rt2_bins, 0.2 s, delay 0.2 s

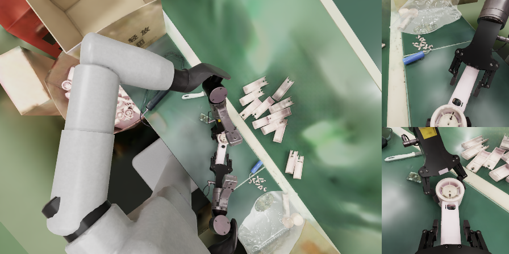R 270 18 48, 60 57 -57, 69 -73 0, 45. L 331 81 37, -21 -71 -67, -96 28 1, 60. Camera 267 239 762, -3 -6 -100, 80 -60 1

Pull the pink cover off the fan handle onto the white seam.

0 127 127 128 127 128 128 255 128 128 128 128 128 128 185
